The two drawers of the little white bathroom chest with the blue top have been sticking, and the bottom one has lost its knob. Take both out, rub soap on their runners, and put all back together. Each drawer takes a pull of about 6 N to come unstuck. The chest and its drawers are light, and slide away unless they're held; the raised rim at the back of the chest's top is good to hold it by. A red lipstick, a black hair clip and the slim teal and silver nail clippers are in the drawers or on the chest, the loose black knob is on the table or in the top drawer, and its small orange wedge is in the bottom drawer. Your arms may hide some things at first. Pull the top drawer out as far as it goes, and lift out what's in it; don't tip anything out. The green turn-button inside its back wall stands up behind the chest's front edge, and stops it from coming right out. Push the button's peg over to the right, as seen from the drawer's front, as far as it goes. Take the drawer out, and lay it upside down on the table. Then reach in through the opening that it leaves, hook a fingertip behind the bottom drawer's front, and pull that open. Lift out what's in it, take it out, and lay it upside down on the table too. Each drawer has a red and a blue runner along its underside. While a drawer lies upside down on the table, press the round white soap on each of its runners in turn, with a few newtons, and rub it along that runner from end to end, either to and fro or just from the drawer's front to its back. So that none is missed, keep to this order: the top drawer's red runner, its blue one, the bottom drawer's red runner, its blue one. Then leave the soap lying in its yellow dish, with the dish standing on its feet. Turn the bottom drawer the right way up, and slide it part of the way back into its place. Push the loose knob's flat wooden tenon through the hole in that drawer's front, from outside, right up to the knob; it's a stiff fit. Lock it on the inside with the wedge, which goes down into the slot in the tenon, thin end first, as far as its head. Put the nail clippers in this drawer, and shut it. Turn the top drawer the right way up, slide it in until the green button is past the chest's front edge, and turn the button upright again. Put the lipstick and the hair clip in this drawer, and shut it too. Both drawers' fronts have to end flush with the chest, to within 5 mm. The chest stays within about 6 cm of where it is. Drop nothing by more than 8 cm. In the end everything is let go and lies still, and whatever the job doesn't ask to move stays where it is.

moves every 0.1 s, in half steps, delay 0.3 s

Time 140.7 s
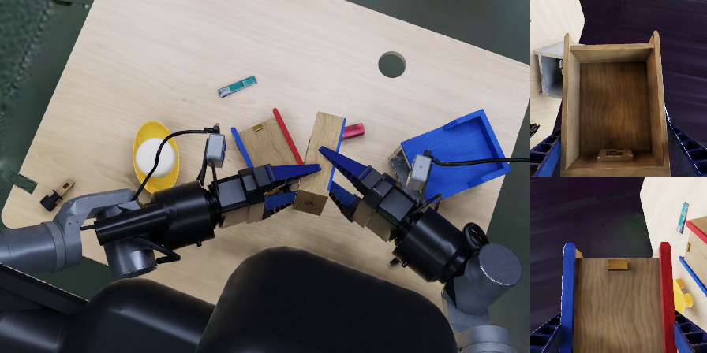C580 R522760303429510569495598480088e571717202 L522758295594511533505402520098e407707258

L500500498500500500460
L500500498500500500460
R500500500500500500516
R500500500500500500516
R500500500500500500513
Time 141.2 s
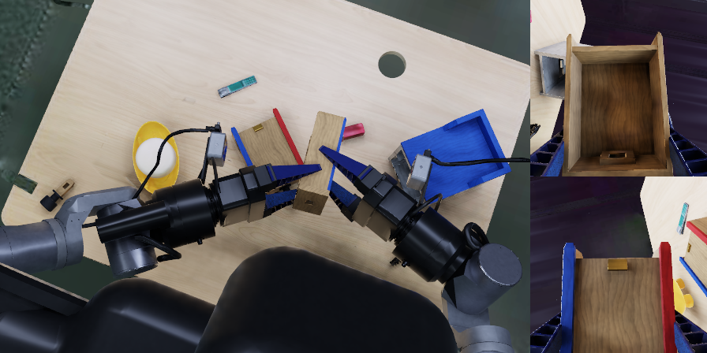C580 R522760303429510569494598480088e571717202 L522758295594511532505402520088e408707259

hold
hold
hold
hold
R521496479
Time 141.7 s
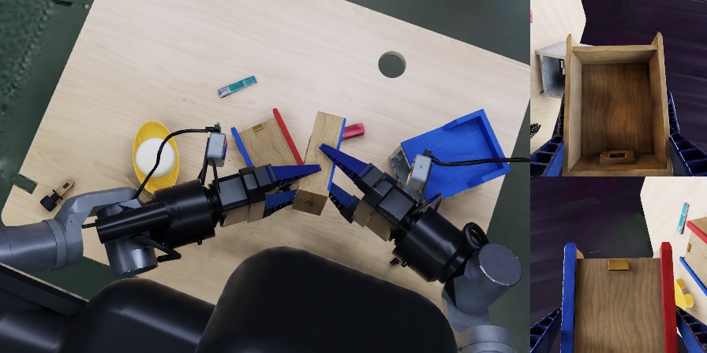C580 R522760303429510569494598480102e572716201 L522759295594512532505402520088e408707259

R540494460
R554496451
R552494452
R553496475503496484489 L506512498512508509490
R554498495506490468489 L510524496521516519490
R558492507508488464483 L510528500525518523490
R558494509508488464488 L510528498527518523490
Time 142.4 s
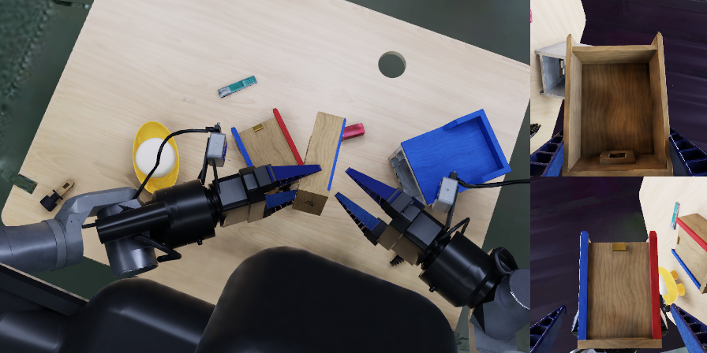C580 R535759293427515567503598481096e579713195 L523760294595514529510402515088e408707261

R556494509508488464482 L512524497527518523490
R556494507510488466487 L512526499525518523490
R556494507510488466483 L512524499525520521490
R556496507508488464488 L512524499525520521490
R556494507508488464483 L512526499525518523490
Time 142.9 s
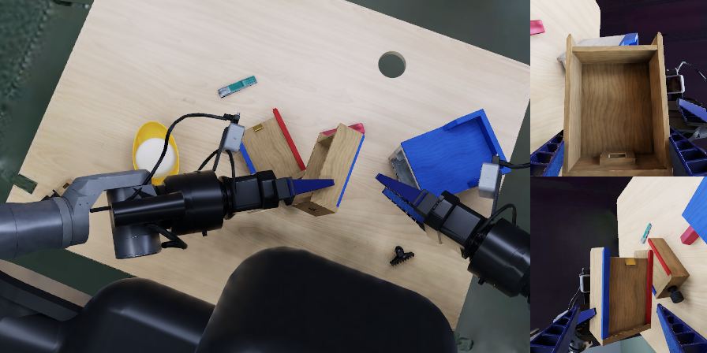C580 R548758294428533561533594489071e591706195 L526767293594528520530405491088e410705267

R554494507508488464488 L512526499527518523490
R554496507508488464484 L512524499527520521490
R552496508508488466489 L510524498525518521490
R552498510508486466488 L510526498525518523490
R551500512508486464493 L512526499525520523490
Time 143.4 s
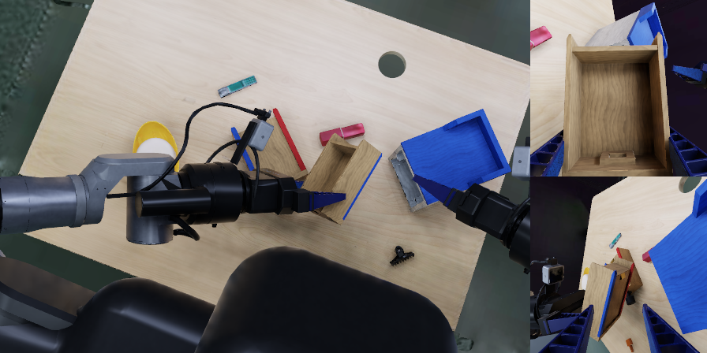C580 R563758295435552556563578501044e600698198 L529774292589543512544418464088e414703276

R551502514508488464493 L516522499527520521490
R549502516510488466500 L514524497527518521490
R549502518508486466500 L514524495525518521490
R549504520508488464500 L514524497525520523490
R549504522508488464500 L514524499525520523490
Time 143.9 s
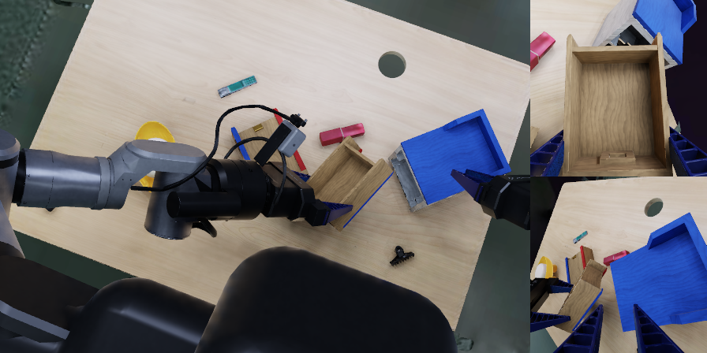C580 R577758298448567553583553514030e606691201 L531782291580559510551440438088e422701285

R545506520508486466500 L514524499525518521490
R543508522508486466500 L512526501525518521490
R537514518508488466500 L510526502525518521490
R519510511505494480500 L506516504515510513490
R504514506503494486500 L504512504512508511490
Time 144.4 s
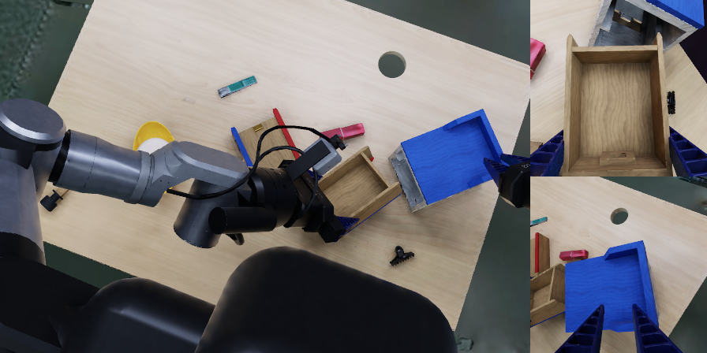C580 R590760304466578553593522528029e608688205 L535789290568572511548467419088e433699291

R504522508505494482500 L502516506515508513490
R496522508505494484500 L508512504514508511490e526506497
R496518504503494488500 L504512504512508511490
R496512502500496492500 L502506508508502506490
R498504502 L504508504508504506490
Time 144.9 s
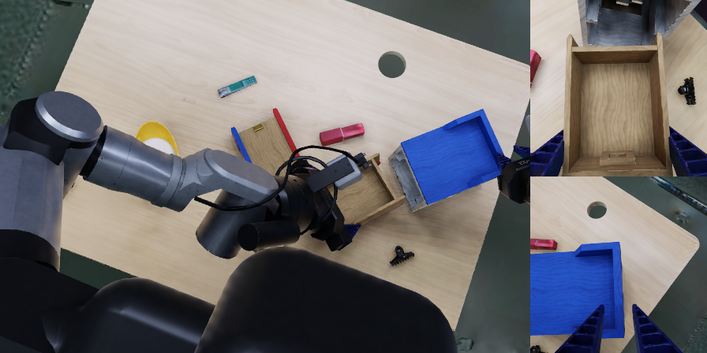C580 R594765307478581555594503534029e608688207 L537793289561578515543484411088e442699293

R496498502 L504514504512508511490
L506514504514508511490
L504512506514508511490
L502508506510506508490
L500502508
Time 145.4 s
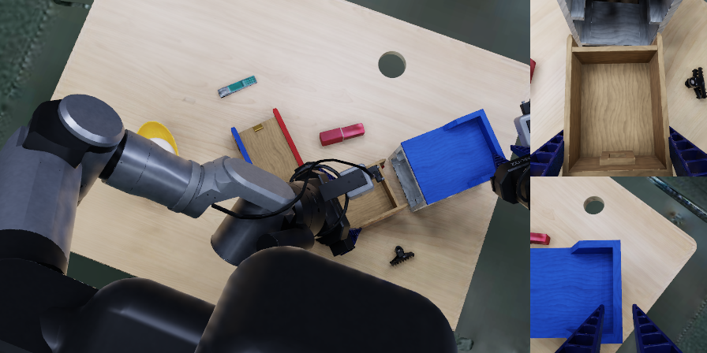C580 R593766307479581555593500536029e607689207 L538796289555581519538496407088e448700292

L498502508
L498502508
L498500506
L498500506
L500500506
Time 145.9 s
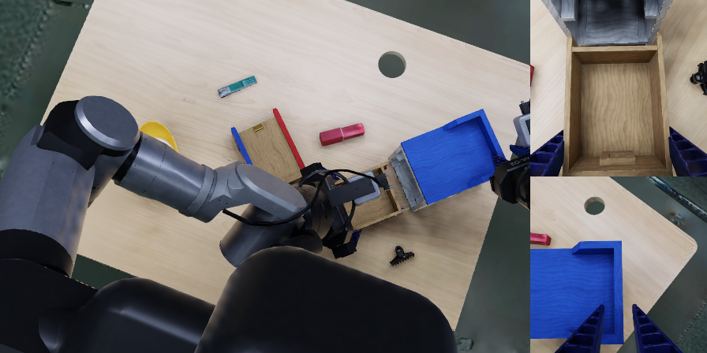C580 R593766307479581555593500536029e607689208 L538796289553582520536500407088e451700292

L500500506
L500500504
L498500504
L498500504
L498500506
L498500506
L498500504
R498514510 L504500510498500502490
R493528518 L509498514496502504490
R493532520 L513498519
R495528518 L513500513
R497518512 L506502508
R500508504 L508500510
L512500511
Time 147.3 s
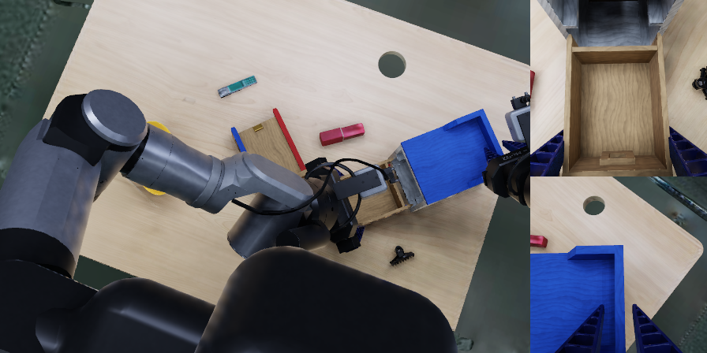C580 R592772311479581554593500536029e605692211 L541796291552583518535498406088e454698294

R500500502502500502471 L510500508
R500500502502500502471 L502500508
R502502500500502500486 L500500506
R500502498500502500492 L500500506
R500502498500500500492 L500498506
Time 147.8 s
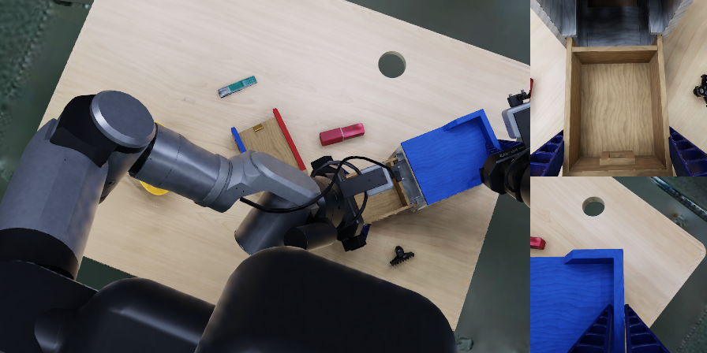C580 R592772311479581555593500536009e604693212 L542796291552583518535498406088e455698293

R500502498500500500492 L500498506
L506500508
L512500509
L512500511
L512500511
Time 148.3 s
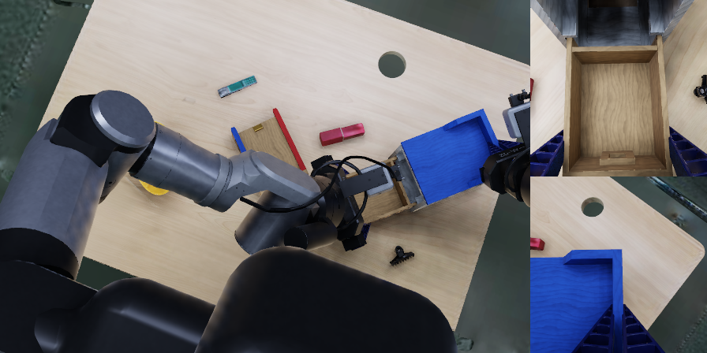C580 R592772311479581555593500536009e604693212 L542796292552584518535498406088e456698293

L512500511
L510500508
L506500506
L502500506
L500500506
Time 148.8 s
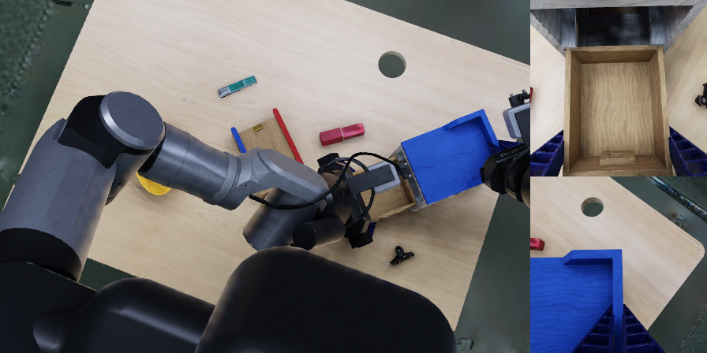C580 R592772311479581555593500536009e604693212 L545797293552583518535498406088e458698293

L500500506
L500500506
L500500506
L500500504
hold
hold
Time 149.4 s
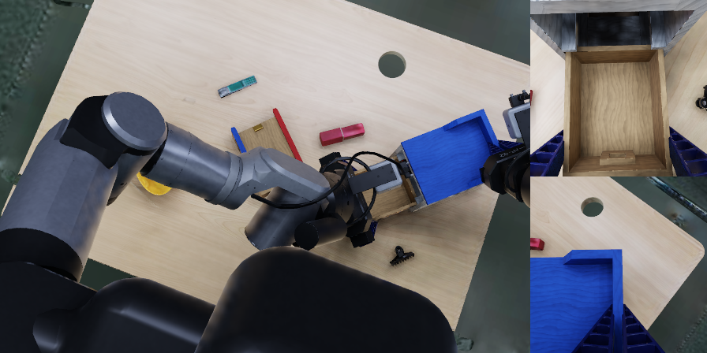C580 R592772311479581555593500536009e604693212 L546797293552583518535498406088e460698293

L516500507
L529500513
L535498518
L537498518
R500500500500500500518 L523498511502498500515
R500500500500500500518 L508500504502500500515
R500500500500500500513 L500500500500500500512
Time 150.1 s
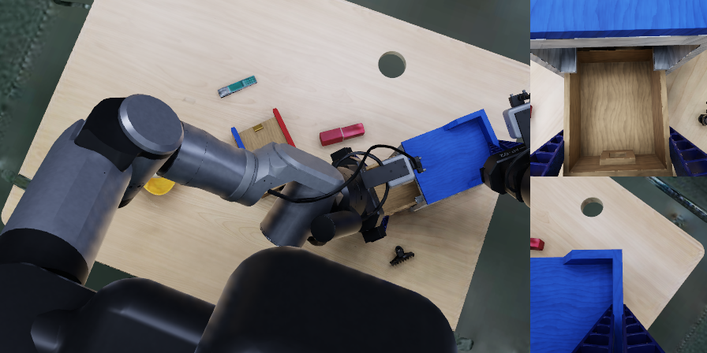C580 R592772311479581555593500536009e604693212 L552797296552584518535498406088e464697292

hold
hold
hold
hold
R505466488 L478466493
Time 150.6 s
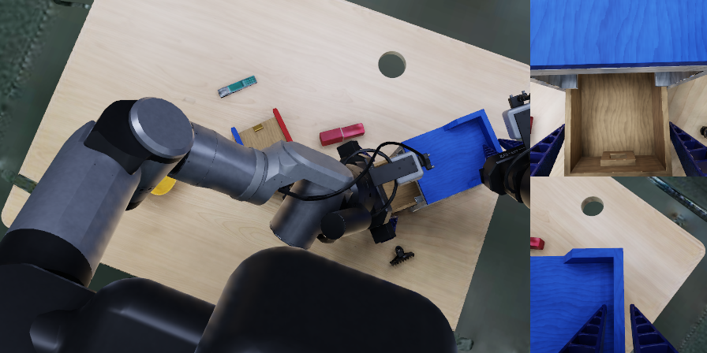C580 R592773311479581555593500536025e605692211 L553797296552583519535499406101e465696293

R509436474 L457434486
R507452486 L477452489
R500486498 L500484490
L502498498
hold
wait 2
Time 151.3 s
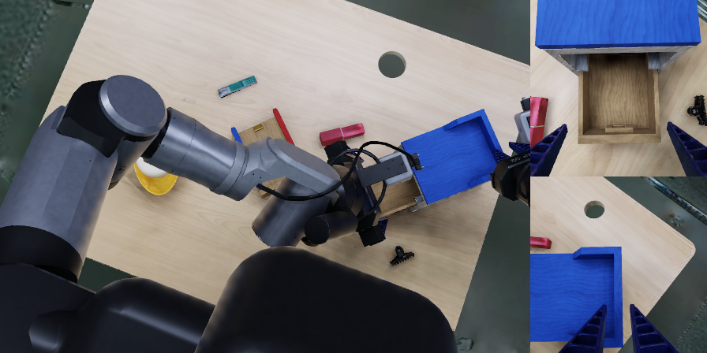C580 R593765308479581555593500536025e608688207 L548788294552584519535499406101e457693297

hold
R498486492498510504500 L478482499500496498492
R495474486496522506500 L452464498502494498492
R495470486496522504500 L442464495502494498495
R485480481496520506500 L442478491500494496491
R481488477496520506500 L432494495500494498491
R477492475496520506500 L426500496500494500495
R485494485500514502500 L452502496
R481498485500514502500 L452502496500496500492e447508485
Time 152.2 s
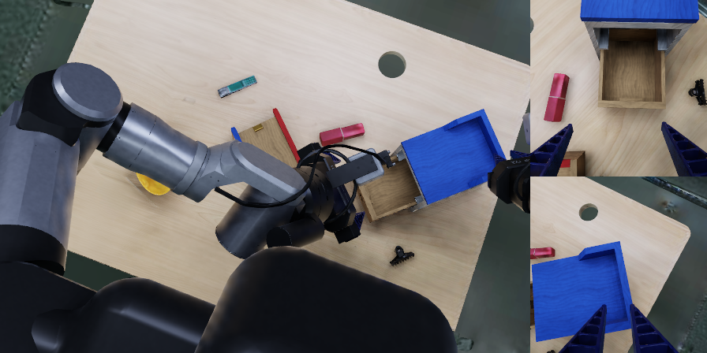C580 R590760302487583555599507513025e608688203 L532781295553581524542500409086e443692299

R475500477496520506500 L438500499502494498492e431506481
R467500472496520508500 L424504498500492498495
R479500483498512504500 L454500496
R479500483498512504500 L452502496498498500491
R477500477498520504500 L438498497500496498492
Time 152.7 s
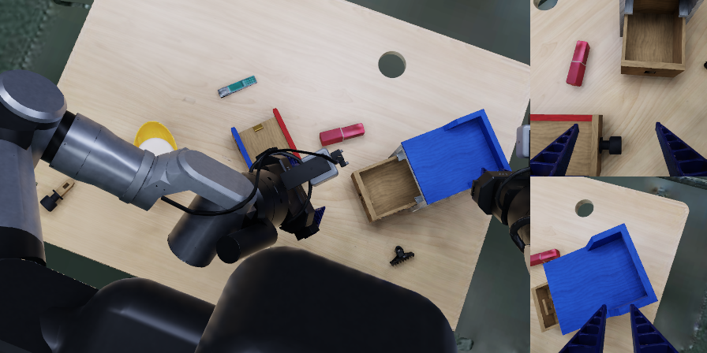C580 R585760296493584554599511496025e606691199 L517781295552580528546501411077e428691296

R467502472496522506500 L422504498502492500500
R477500483498512504500 L452504492
R479500485500512504500 L452502494498498498491e453492476
R477502477498520506500 L440498499500496496491e440486467
R467502472496522508500 L422504500502492500495
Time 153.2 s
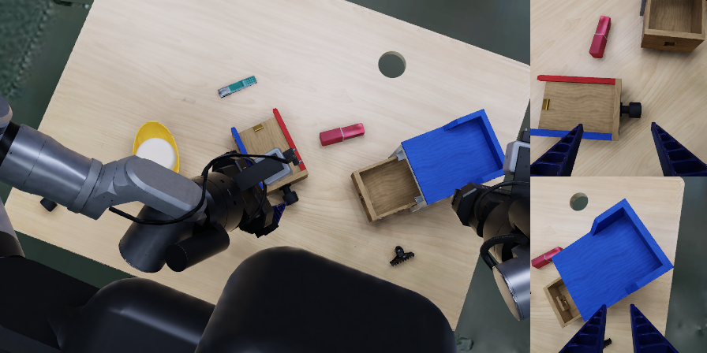C580 R580761291497585552597514482025e602695196 L504781295552580531549501413070e415689292

R479500483498514504500 L454500496
R479504487498512504500 L452502496498496500491
R475510483496520506500 L440498499500494498491
R467510480496522506500 L422502500502494500500
R477506489498512504500 L454500496
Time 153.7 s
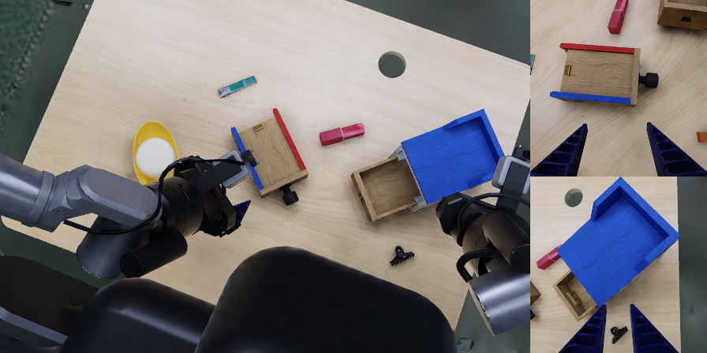C580 R575762286502587550592518465025e597700194 L491780296553578533552500415057e404684286

R476510495498512504500 L452502498500496500492
R474516495496520506500 L440498499500494496492
R466520492496522508500 L422504500500492500495
R480512495498514504500 L448504499
R480518499496514504500 L450506498500496500494e474484467
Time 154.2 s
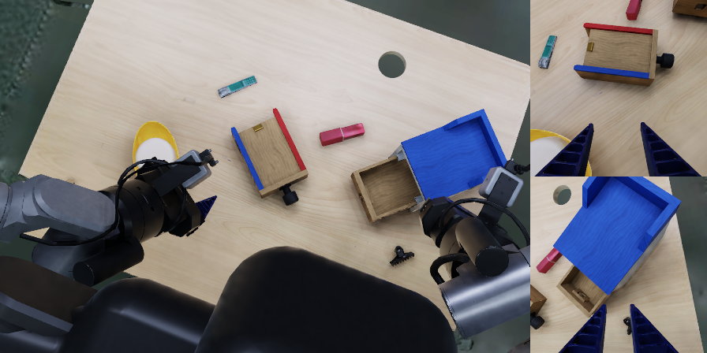C580 R568765283507589545582521447025e590706195 L473780296553576537557500418045e393677279

R478524503496520504500 L436506497502494498494e468480456
R470526507496522506500 L416510498502492502500
R480516505496514504500 L448508495
R484518505498514504500 L448512493500496500500
R484526507498520506500 L438512491502494498500
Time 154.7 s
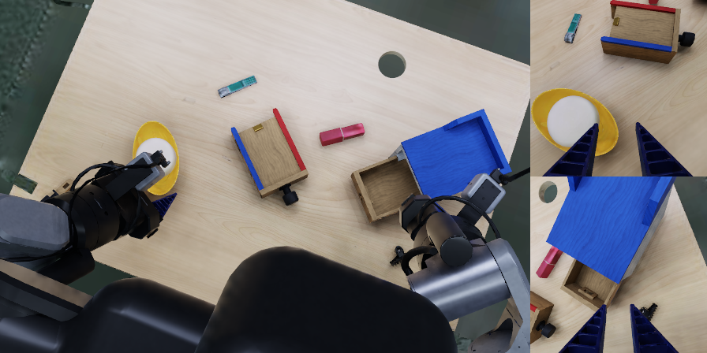C580 R563770283510591541572522434025e582712197 L460780296552575541561501421039e387672271

R478534505496522506500 L418520488502494502500
R488522503496514504500 L448514492
R492522504496512504500 L446516489500496502500
R496530508496520504500 L436516489500494500500
R496536508496524506500 L421522486502494502500
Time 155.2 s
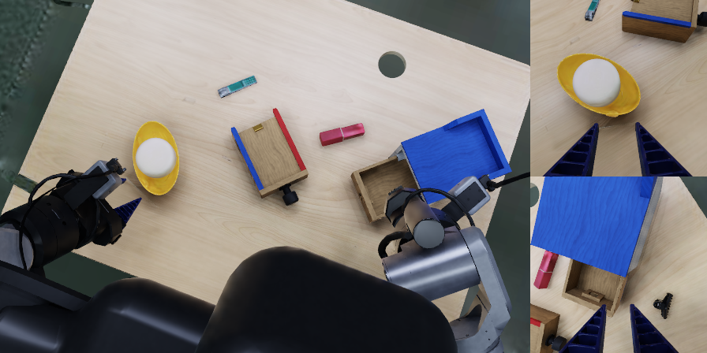C580 R559776284512592536560522423025e574716200 L447783294552574543564501423038e383669265

R498522508498514504500 L446514491
R504522508498514502500 L449516486500496502500
R506532510498522504500 L441516487500494498500
R504540506498524506500e497500518 L423522482500494500500
R504524506498514504500e511496515 L449516488
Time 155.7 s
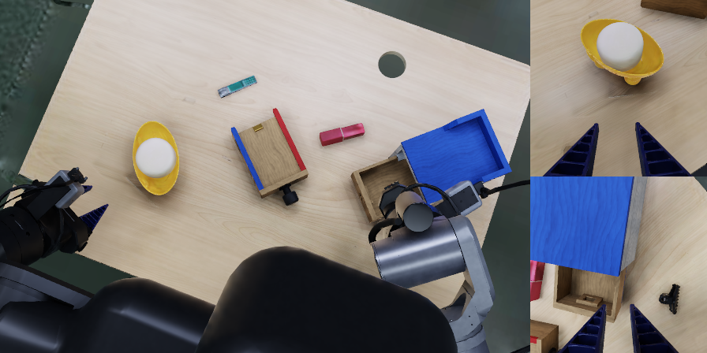C580 R558785285514594530544521413025e570717203 L432786291551572547568500426038e382669261

R502506504 L449516486500496502500
R500498504 L443516487502494498500
L433518483
L449514488500496502500
Re518494505 L464520494
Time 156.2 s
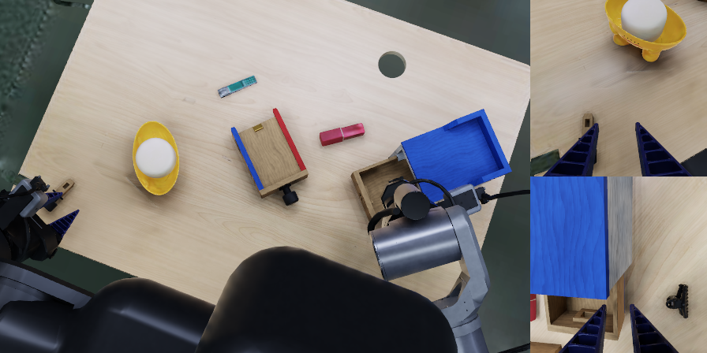C580 R558789286514595527535521409025e569717206 L419789289550571550571500430038e382672259

Re520494505 L476526495500496500500
L480524499e507528482
L484520499502498500500
L482516501
L486514499500498500500
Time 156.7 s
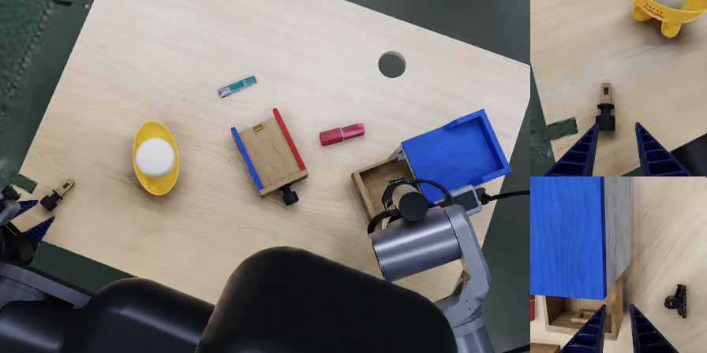C580 R559789285515595527535520409025e571717206 L410795288549570552573500432038e383677257

L488512499
L490512500502498500500
L490512500
Re514496505 L492510498
Re514496505 L496504498
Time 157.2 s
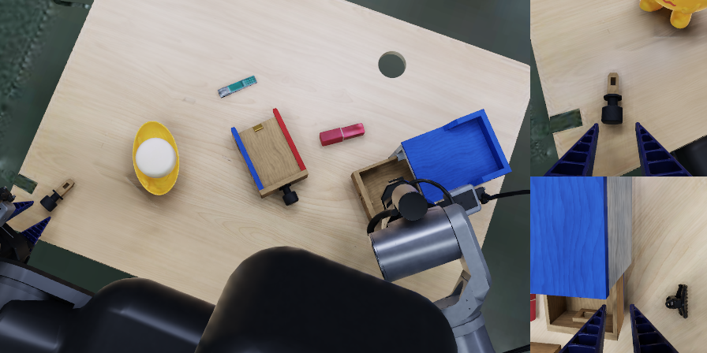C580 R559789285515595527535521409025e572717206 L407798288548569554575500433038e385681255

L498500498
L498500498
L500502498
R502514506 L506512508498504500500
R503530512500500504500 L513522519498508500500
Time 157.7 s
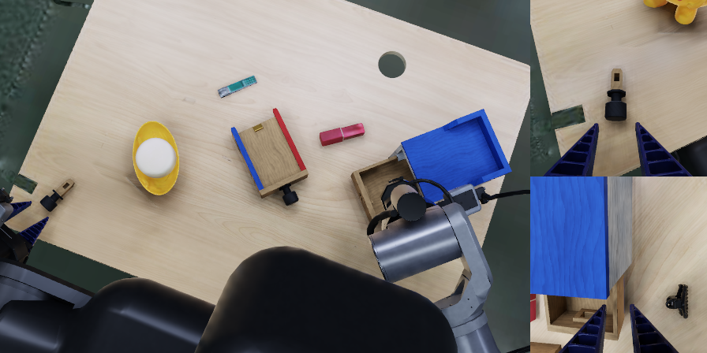C580 R559789286515595527535521409025e573716207 L407799288548569554575501434038e386683254

R504532508 L513524523500506500500
R506524504 L511522517
R502512502498502500494 L506514506500502502494
R502504500498500498494 L502506500500502502494
R502500500500500498487 L498502498500500500487
R500500498500500500488 L498502498500500500487
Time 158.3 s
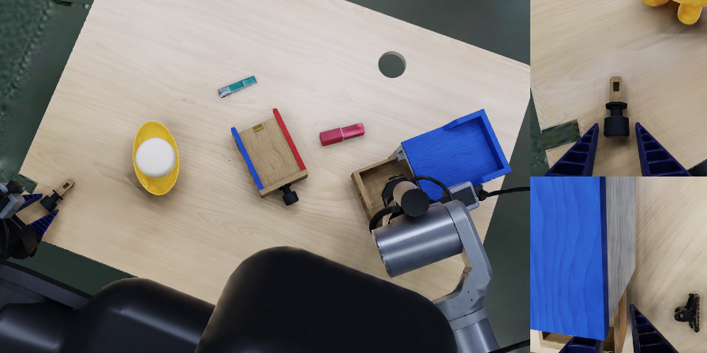C580 R559795288513595527535521409022e573716208 L410803292550569552572500431035e388687256

R500500498500500500491 L498502498500500502487
R500500498500500500494 L498502498500500502487
R500502498500500500495 L500502498500500500494
R500502498500500500495 L498502498500500500494
R500500498500500500495 L498502498498500500494
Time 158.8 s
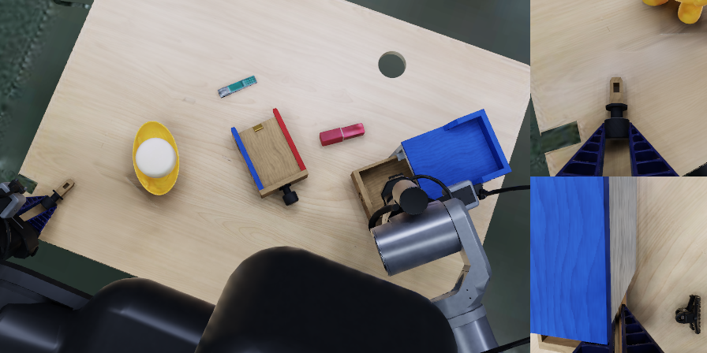C580 R559794288513595527535521409008e572716209 L410803292550569552572500431023e388687256

R500500498500500500504 L498476498498500500504
L498452498
L527462489496502506500
L559484477492506510500
L577488474488506507500
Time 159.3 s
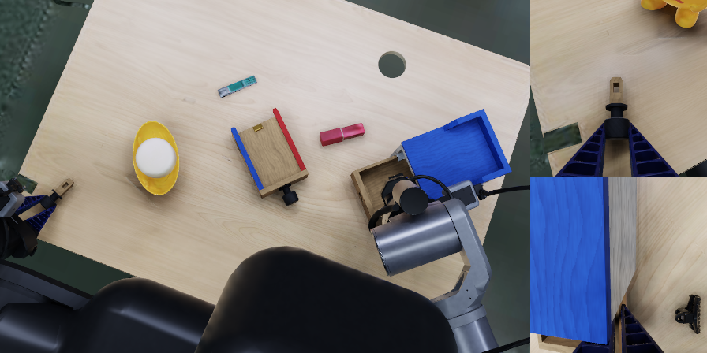C580 R559794288513595527535521409008e573716209 L409798292550570552572500431023e386683257

Re510496506 L543492486492504504500
Re512496507 L545492486494504504500
L553494479491506512500
L575486476490506510500
L545490484492504504500
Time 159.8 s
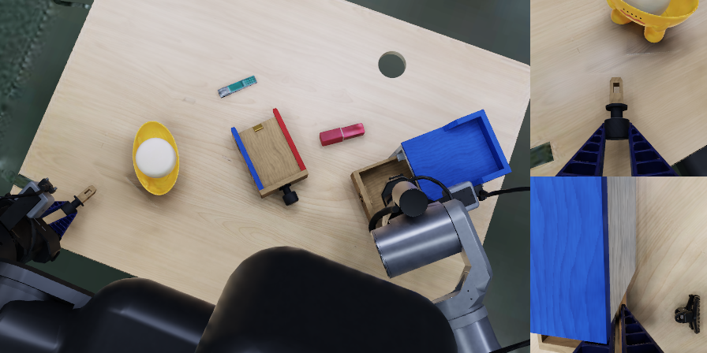C580 R559794288513595527535521409008e573716209 L421796288545577544568502427023e383674258

L547490484492504504500
L553492481491506512500
L577486474488508509500
L549490484492504504500
L547492486494504504500
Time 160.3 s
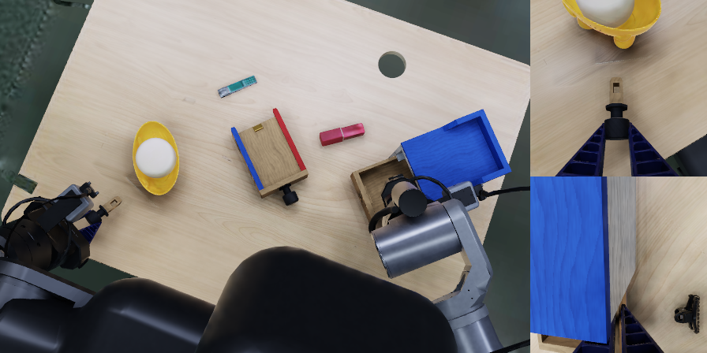C580 R559794288513595527535521409008e574716209 L436794283540584536565502424023e383673260

L553494479491506512500
L577488476490508510500
L547492486494506504500
L549492490496506500500
L557496487496506506500
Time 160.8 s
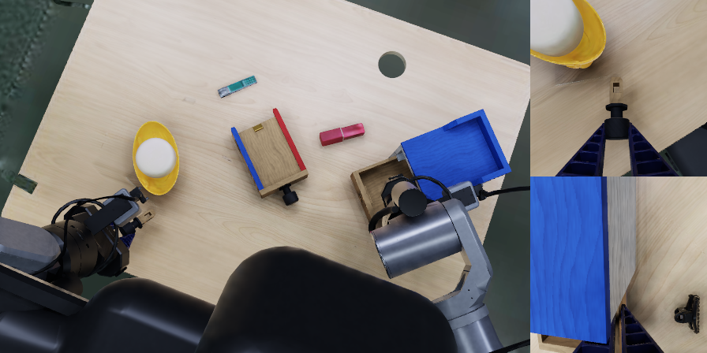C580 R559794288513595527535521409008e574716209 L450792278533590527561501421023e387676269

L579492486494508504500
L545494490496506500500
L544498502502506494500e510522494
L556502503504506492500e514534491
L572500505504506490500
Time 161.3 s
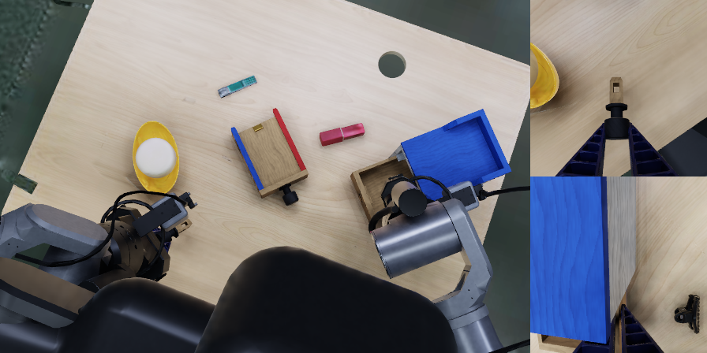C580 R559794288513595527535521409008e574716209 L465790276534592522556499417023e394684275

L538502506502504496500
L542502510504504492500
L557504513507506488500
L571502513507508486500
L539504512506504492500
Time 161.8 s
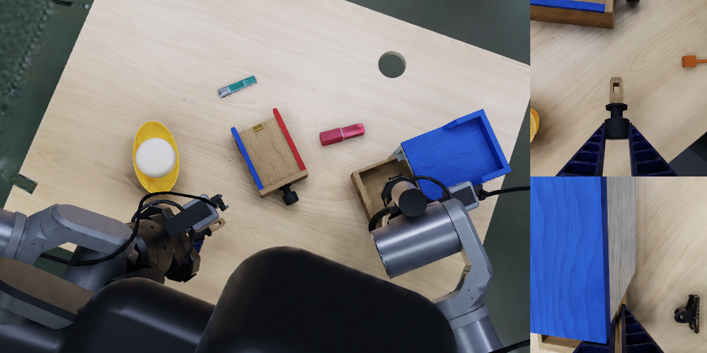C580 R559794288513595527535521409008e574716209 L477790277540588523552498415023e398690275

L540504510506504492500e513522489
L558504509507506488500
L572502511507506484500
Re508496506 L538504508504504492500
Re508496506 L537504512504504492500
